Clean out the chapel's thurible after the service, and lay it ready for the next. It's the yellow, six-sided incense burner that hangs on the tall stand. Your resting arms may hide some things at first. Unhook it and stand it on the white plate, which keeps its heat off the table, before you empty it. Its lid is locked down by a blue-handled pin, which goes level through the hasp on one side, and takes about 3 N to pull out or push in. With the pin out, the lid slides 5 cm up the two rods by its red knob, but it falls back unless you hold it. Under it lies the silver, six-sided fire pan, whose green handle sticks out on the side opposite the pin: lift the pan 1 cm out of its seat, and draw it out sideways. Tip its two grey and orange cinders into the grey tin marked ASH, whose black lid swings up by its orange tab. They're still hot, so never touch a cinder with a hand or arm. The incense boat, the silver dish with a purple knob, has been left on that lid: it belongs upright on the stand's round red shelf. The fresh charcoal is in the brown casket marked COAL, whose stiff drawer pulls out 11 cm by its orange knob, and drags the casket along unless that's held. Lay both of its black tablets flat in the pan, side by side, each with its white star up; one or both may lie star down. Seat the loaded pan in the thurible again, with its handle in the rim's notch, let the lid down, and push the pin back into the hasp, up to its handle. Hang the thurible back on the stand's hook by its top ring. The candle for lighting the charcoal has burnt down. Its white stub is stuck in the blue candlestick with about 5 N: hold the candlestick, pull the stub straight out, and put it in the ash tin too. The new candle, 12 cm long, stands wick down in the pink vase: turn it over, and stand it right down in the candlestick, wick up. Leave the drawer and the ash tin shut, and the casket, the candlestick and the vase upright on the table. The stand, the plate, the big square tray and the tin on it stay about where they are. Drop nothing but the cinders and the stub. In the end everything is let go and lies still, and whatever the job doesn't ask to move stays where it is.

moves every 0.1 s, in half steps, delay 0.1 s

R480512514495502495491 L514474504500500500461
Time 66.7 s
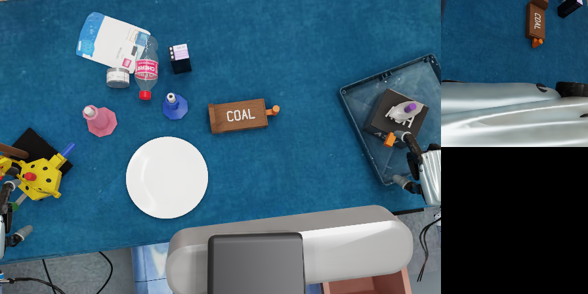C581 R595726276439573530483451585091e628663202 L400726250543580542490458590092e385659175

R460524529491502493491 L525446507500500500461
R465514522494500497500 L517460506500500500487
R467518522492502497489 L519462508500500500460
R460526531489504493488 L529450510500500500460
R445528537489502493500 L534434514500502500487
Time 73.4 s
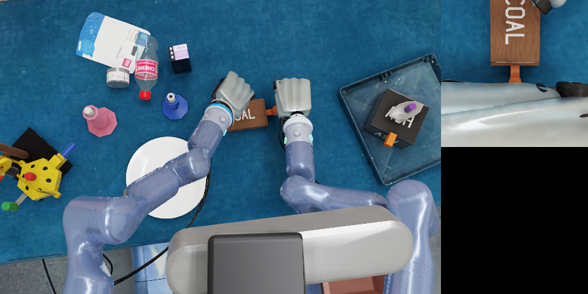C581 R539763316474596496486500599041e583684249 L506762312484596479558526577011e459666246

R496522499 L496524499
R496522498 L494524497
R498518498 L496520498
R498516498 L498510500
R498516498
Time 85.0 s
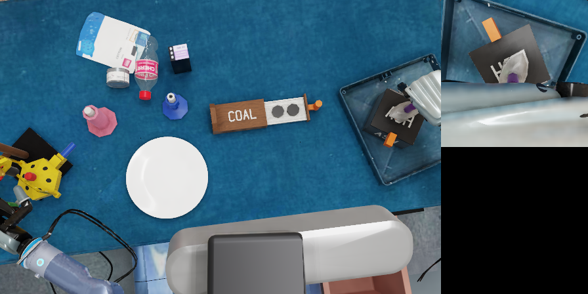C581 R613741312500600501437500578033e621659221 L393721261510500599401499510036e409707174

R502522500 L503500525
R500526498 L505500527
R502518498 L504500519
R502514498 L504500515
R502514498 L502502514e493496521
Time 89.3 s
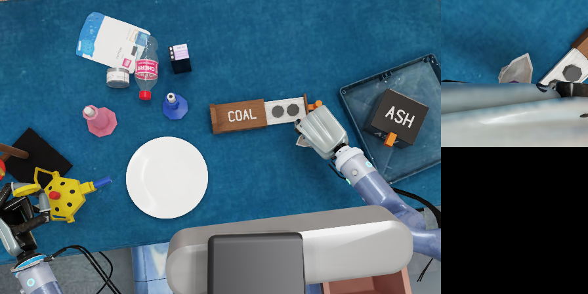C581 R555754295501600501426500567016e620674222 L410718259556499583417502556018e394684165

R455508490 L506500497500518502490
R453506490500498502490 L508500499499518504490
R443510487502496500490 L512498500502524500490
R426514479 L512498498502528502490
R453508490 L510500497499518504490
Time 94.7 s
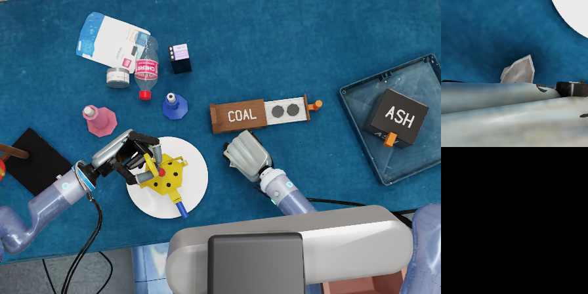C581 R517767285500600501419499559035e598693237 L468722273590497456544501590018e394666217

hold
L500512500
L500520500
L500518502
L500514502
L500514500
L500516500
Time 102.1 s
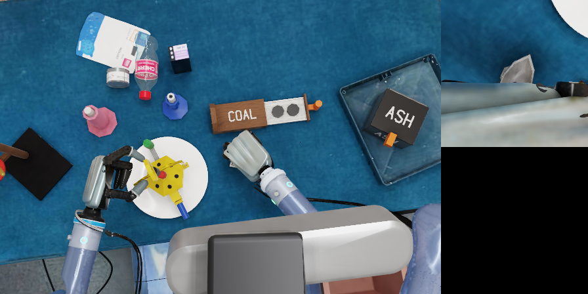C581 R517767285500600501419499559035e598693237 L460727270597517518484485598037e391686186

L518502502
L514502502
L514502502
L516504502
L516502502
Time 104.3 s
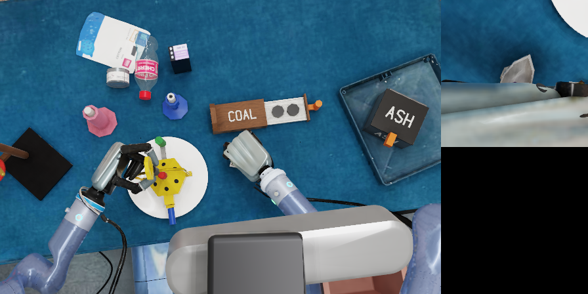C581 R517767285500600501419499559035e598693237 L466728272598513483519486597019e391678203

L502498502505540505490
L502500502504540502490
L502504502504540502490
L506502501504524502530
L506502497504508502530
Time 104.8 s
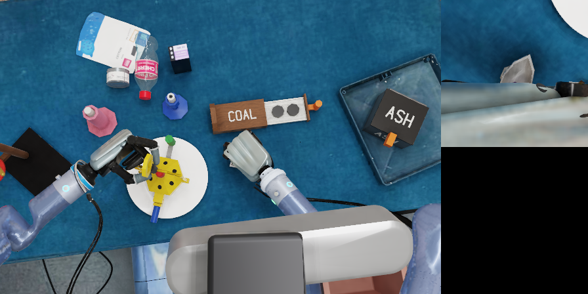C581 R517767285500600501419499559035e598693237 L465728273588514454548486587019e396674218

L502502498500500500519
L500502498500500500506
hold
hold
hold
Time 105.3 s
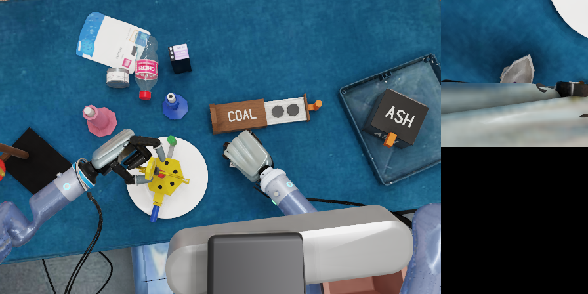C581 R517767285500600501419499559035e598693237 L466728272586515451551485585037e397674219

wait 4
R500474500 L476496513
R500446500 L452492528
R518438502503510506517 L443492537502494502500
R536446501506518513517 L443494535501490504500
R532470500505514509510 L463496524502492502500
R542482499507518511516 L469502524501480506500
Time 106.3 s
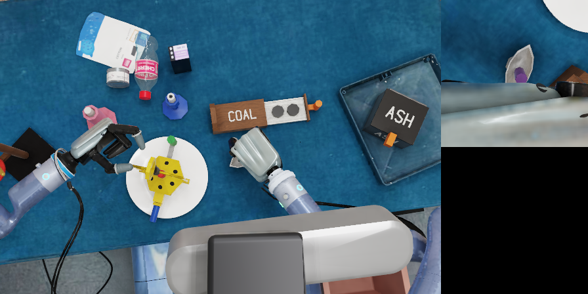C581 R521755285495600504423494564048e603689236 L455727279588516455547486587037e397674219

R559486495510526517515 L464506528501468508500
R574492491512528518508 L460506531499464508500
R570496487512524518500 L464504530499468508500
R558498487508520513500 L475502523499474504500
R560502485507518511500 L477502521499476504500
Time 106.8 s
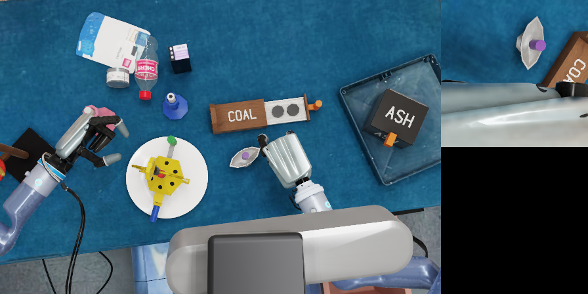C581 R536752283482597514440478577060e611695222 L447729285595524478526487596037e393670213

R565502484508518513500 L477502519499476506500
R575506483509520511500 L475500521499474506500
R546504490505512507500 L484498514498484502500
R546504490505512507500 L492496515498484502500
R558502485509518511500 L494496519499478508500
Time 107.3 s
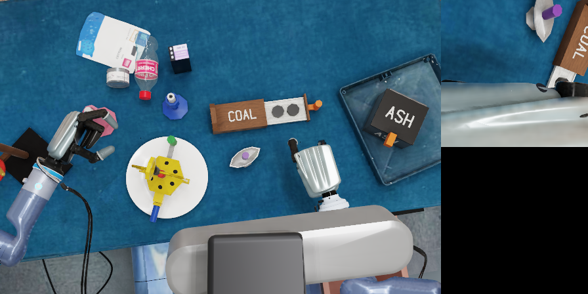C581 R550753280475594523455467583060e616698211 L442730289595530495509488599037e390670207

R575506481509522511500 L491494521497474506500
R542504487505512507500 L492494513496484499500
R544504489505512507500 L504488515496486501500
R556504485506516513500 L514484518495482511500
R573506481507520511500 L520476521491478505500
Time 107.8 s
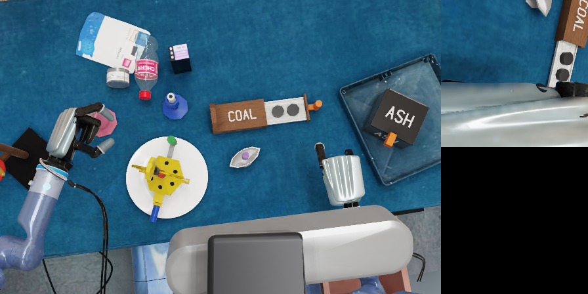C581 R564753277470589533471458586060e617699202 L442730293592539510494489599037e389669204

R542502487505512507500 L510484513494486499500
R544504489505512507500 L527472513494488503500
R556504485507516511500 L544464516490486513500
R573506481509522511500 L562452518487486508500
R542502489505514507500 L535470512492492503500
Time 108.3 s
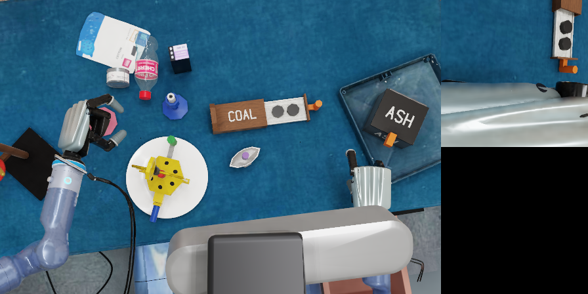C581 R577754274467585541485452587060e618700195 L448725296586547518483494598037e390665210

R535502496505512507500 L537470511493492505500
R542504501506516513500 L547466512488490513500
R554506501506520513500 L569452515489492511500
R534504500505514507500 L543468509493494507500
R527506507505514507500 L543470507491494507500
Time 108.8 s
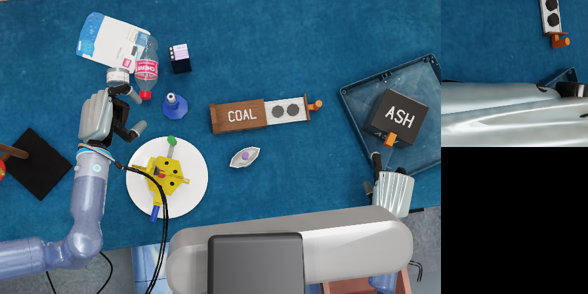C581 R590755273466578552504446584060e615703190 L461716300580557520474502597037e403654228

R528506516506518513500 L551466510486490512500
R536508519508520513500 L569450515488490513500
R525506511505514509500 L545468510493494507500
R520506517505514509500 L548472506491494507500
R519506527507518511500 L551468508488490513500
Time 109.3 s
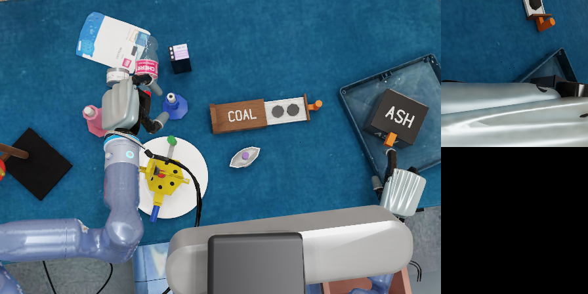C581 R597756276467572560520443580060e611708190 L472708302572567520466508594037e419646239

R520508531508520513500 L573454511489492511500
R513504522507512509500 L548472506491494507500
R515504524505512509500 L552486503491496507500
R518506533506518513500 L563494500487494510500
R518508536508520515500 L583488498485494508500
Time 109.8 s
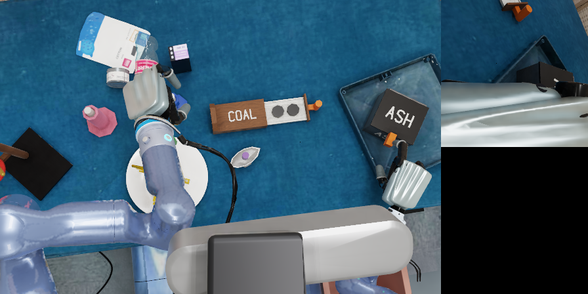C581 R601757283469565569536441572060e605713193 L485702305563576517459513590037e437640244

R509506521505512509500 L553492497491496505500
R510506517503510506500 L540522489494502501500
R513506524505514509500 L535548482494504501500
R513506528507516511500 L543560477494508499500
R506504517505508509500 L530536486496506499500
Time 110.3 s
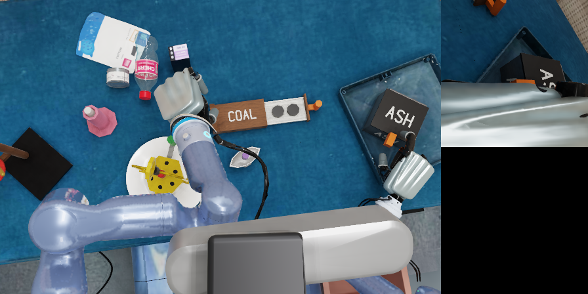C581 R605759290474559576550441563061e599718198 L497707303560579512458518589037e451643246

R501504506 L518540486496506498500
Re502496514 L514556484499508494500
Re504494517 L513574473499510494500
L510548481499508496500
L510546481499508496500
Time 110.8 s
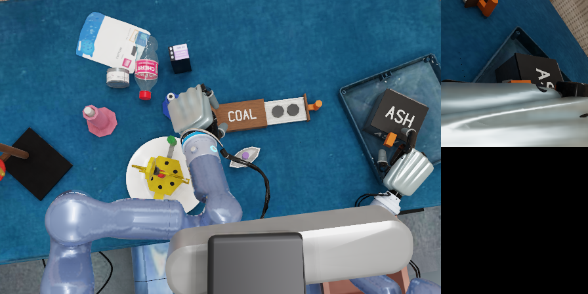C581 R605759291473557578553441561061e597718201 L501719299563577508463521591037e452650247

L512556481501508494500
L513572473497510496500
L510548481499508496500
L510546481499508496500
L513558479499510494500e500532498
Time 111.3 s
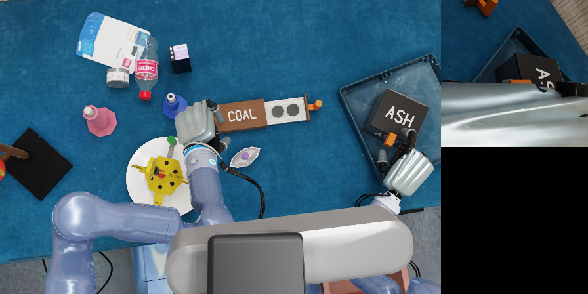C581 R605759291474557578553441561061e597718202 L504733294567575503470523593037e450660248

Re504496515 L515572474499510494500
Re504494515 L510548481498508498500
L510546481499508496500
L510548485501508494500
L509552479499508496500
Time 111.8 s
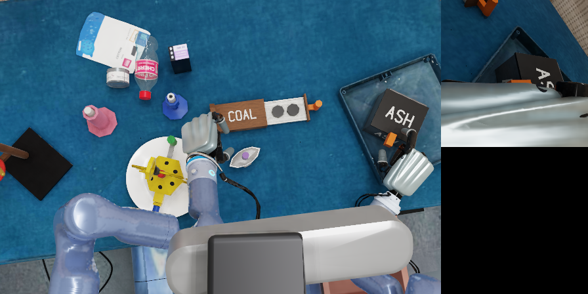C581 R605759291474557578553441561061e598718203 L506745291570572499477524594037e450667247

L508540485499506496500
L507532489
L507526491500504498500
L507520491
L503518492
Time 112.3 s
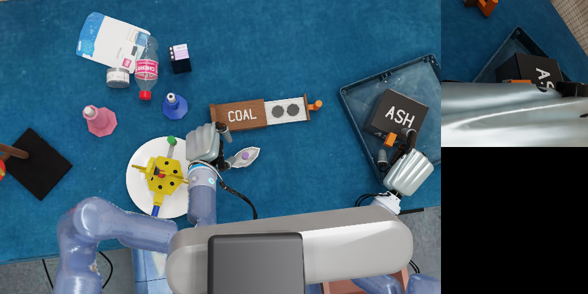C581 R605759291474557578553441561061e598717204 L508755287572570495482525595037e450674246

Re502496512 L503514494498502498500
Re502494514 L505514495
L504512497
L505512495500504498500
L502510496
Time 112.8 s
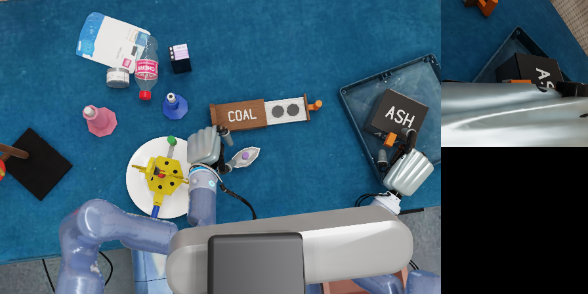C581 R605759291474557578553441561061e598717205 L508759286572569494483525595037e450677245

L500506498
hold
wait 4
R508506515 L514510500
R516512532 L524520499
R514496532 L535526494
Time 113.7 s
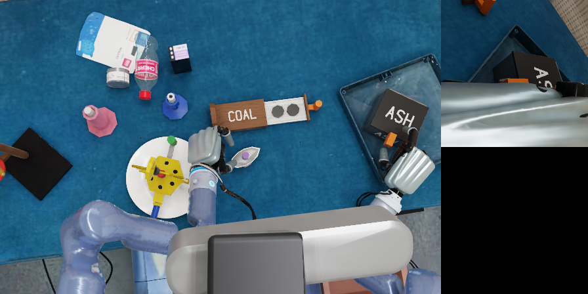C581 R607760293474557578553441561061e598716206 L509761286572569494485525596037e451679244

R511478528 L537528497
R510452519 L533524496
R506434513 L529522496
R505452505 L519512496e529496498
R511458509 L509504495e522486503
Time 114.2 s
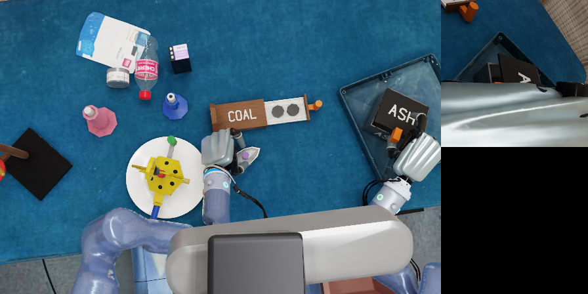C581 R609751299473557578552441561061e604711209 L517767285573568494485525596037e458683241

R512448518
R510456515
R511460522
R516452532
R513460526
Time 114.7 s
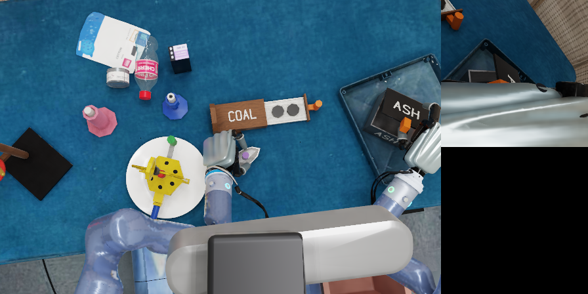C581 R612740303474557578553441561061e610705211 L517768285572569493485525596037e461682242

R514470530 Le514486504
R519466543 Le516484504
R514468532
R514476534
R520478547
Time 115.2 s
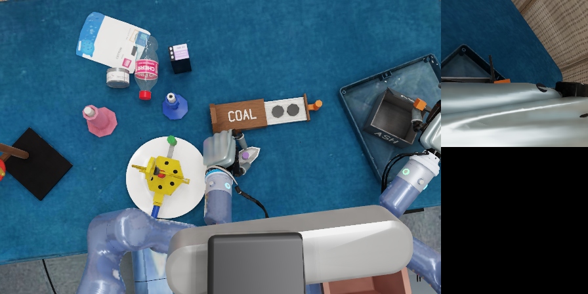C581 R616731311474557578553441561061e613699215 L517767285572569493485525596037e463680242

R517478538
R514488532
R516492534 Le512488502
R516490534 Le514486502
R511494528
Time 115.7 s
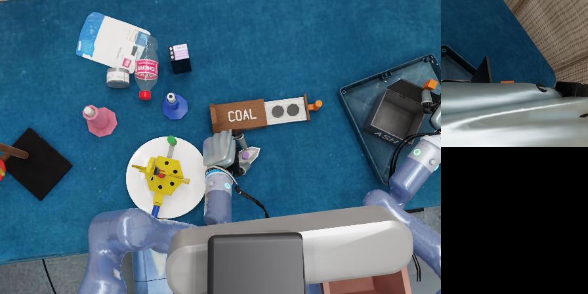C581 R620728321474557578553441561061e613695220 L517767285573568493485525596037e464679242

R506496515
R504498513
R506500515
R504498515
R502500512
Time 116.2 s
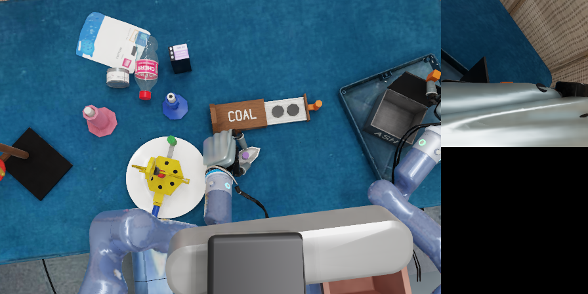C581 R623727325474557578553441561061e612695222 L517767285572569493485525596037e465678242

R504500513 Le512490500
R504502513 Le514488500
R503502510
R499502506 L500500500500500500460
L500500500500500500460
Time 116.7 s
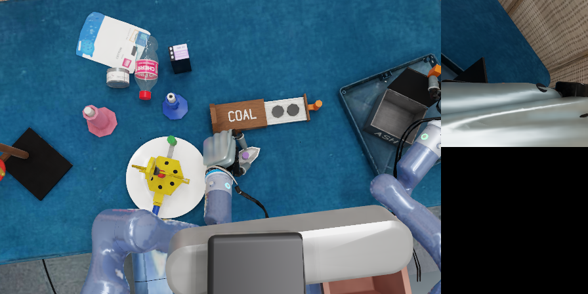C581 R624727328474557578553441561061e611694224 L517767285572569493485525596037e466676242

L500500500500500500488
L500500500500500500488
L500500500500500500488
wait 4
R485488476 L500474502
R472478452 L498450502
R485482460 L499454508
R471496474494494497500 L486458514502490500490
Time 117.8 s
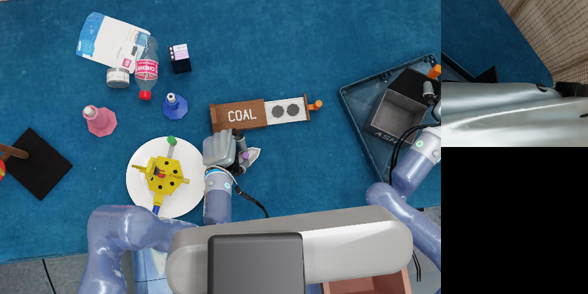C581 R620725324473557578553442562061e613694222 L517763284572569492486526595017e465673244

R444506479489486495500 L474452515500482500490
R432508479487482494500 L467442522500480500490
R461504487493490495500 L478462517500488500490
R461506491492490497496 L475462519502484498490
R443512489489484495500 L465454520500478498490
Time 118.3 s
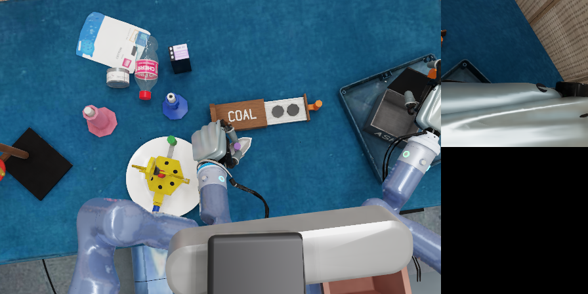C581 R607725319467564570544445571061e615691220 L511752288573569501474526593017e462664246

R429514489486480496500 L456444529502474500490
R453508492490486497500 L471460523502484500490
R453508492490486497500 L471460519502484500490
R441512491489484495500 L463452520500478500490
R427512491487480494500 L456444529500474500490
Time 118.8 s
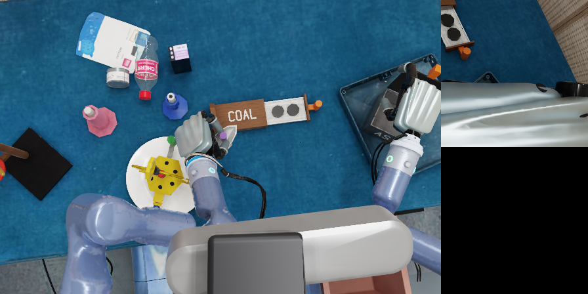C581 R593728317461571558532451581061e616689221 L502741293571569514458526587017e459658247

R453508492490488497500 L471460521500482500490
R455508492492488497493 L469460518502482500490
R443514491489484495493 L461454519502478498490
R427514489486480496500 L454444528502476500490
R453508492490486497500 L467462520500484500490
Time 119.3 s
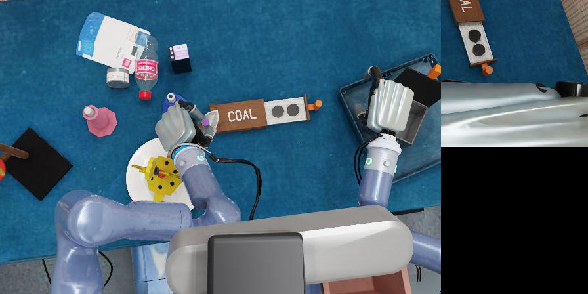C581 R579730315457577546520458588056e614687224 L494731298568569526444526579017e457651247

R453508492490486497500 L462468513502482498490e480492501
R441512491489484495500 L449466508500478500490
R425514489486480496500 L434462510500476500490
R453510490490488497500 L457472509502484500490
R453510490492488497493 L452484498502486500490
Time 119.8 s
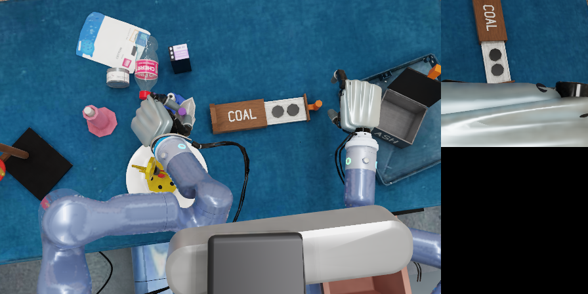C581 R563733312454583531504467594056e611685230 L481721301562569538430525567017e451647247

R441512491488484497493 L441490489500486498490
R425514489486480496500 L425490489500484500490
R451508492490486497500 L450492494500490500490
R451508492490486497500 L453502486500492502490
R441512491489484495500 L442510477500492500490
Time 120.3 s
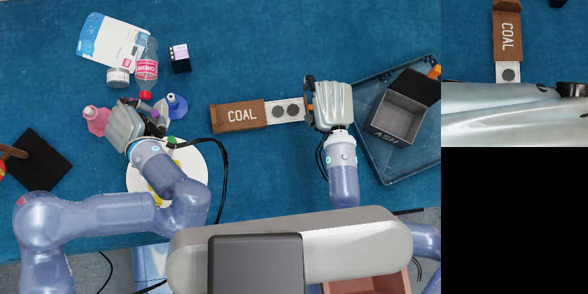C581 R549736310453587517491476597050e607682235 L468719299558568545424526559017e442645246

R429510489488482497500 L429514473500492502490
R453508492492488497500 L450506484
R452508494490486497493e477482523 L452508484500496502490e461512493
R440512492489484495493 L442512479502494500490e451514490
R429512489487480494500 L431516471500492500490
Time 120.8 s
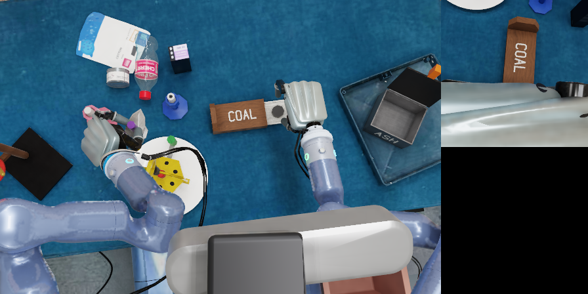C581 R534739308455589502477486596044e601679241 L454722293555568548421526555017e433645245

R453510492490488497500 L454510480
R453508492492488497500 L454510482500496500490
R443512491488484497500 L446512477502494500490
R427512489486480496500 L431518471500492502490
R451508492490486497500 L454510482
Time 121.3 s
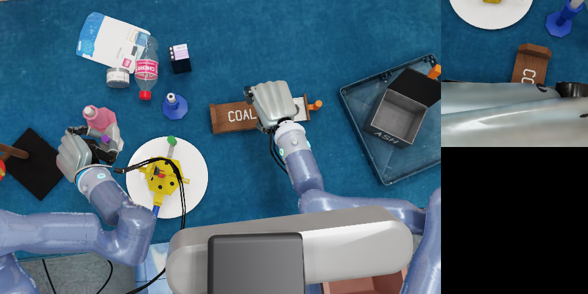C581 R521741306458590489465495593043e594676247 L442726287553568550418526552017e423647242

R449508490490486497500 L454510482500496500490
R442512493488484497500 L446514477502496498490
R427512489488482497500 L431518469500494502490
R451508490492488497500e462480515 L454510480
R449508490490486497500e460476513 L456510482500496500490
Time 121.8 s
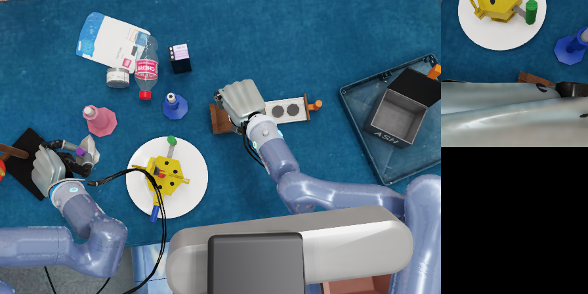C581 R504744304464590474451506587043e583671252 L427730281550569552416525548017e412648236

R444514493489484495500 L446514477502494498490e458510468
R429512487486480496500 L431518469500492500490e452510462
R451512486490486497500 L454512480
R451510490490488497500 L456510480500496500490
R443516491489484495500 L447514475502496500490
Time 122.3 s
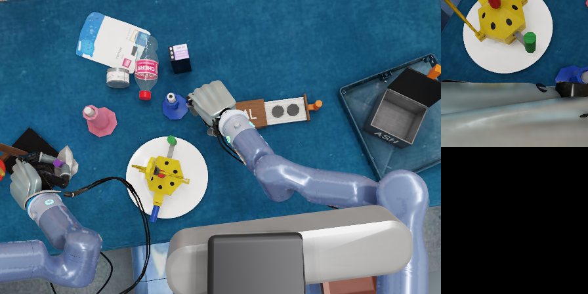C581 R491746302471588462441515579043e571667255 L414733275549568554414526544017e404648229

R427512485486480496500 L431518469500492502490
R451510486490486499500 L454512480
R465506490492492499500 L453508486502494500490
R472510495492492497500e452482494 L439510486502492500490
R465506494492490499500 L426512479500490502490
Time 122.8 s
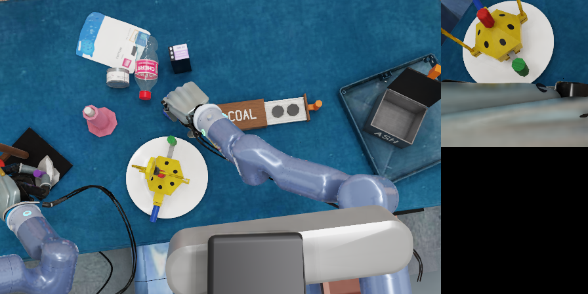C581 R479749300479585452433523571043e558663255 L403736270547568556413526541017e398648222

R477506493496494498500 L451506488500494500490
R491502495 L450502498500490500490
L437502506502484500490
R504502502 L425500507502482502490
R504502502 L451500506500488500490
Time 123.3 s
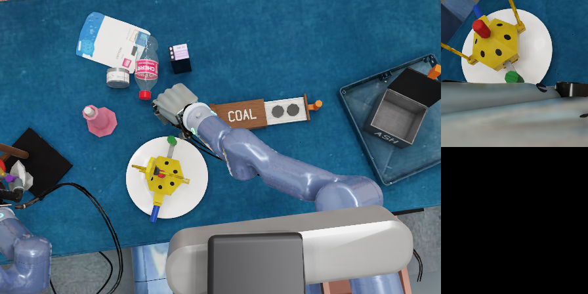C581 R474749299482584449430526567043e551661253 L385739268539569561408525531017e394646215

L454496512500486500490
L451496520502484500490
L451492522502484500490
L462494517502488498490
L470494514502490498490
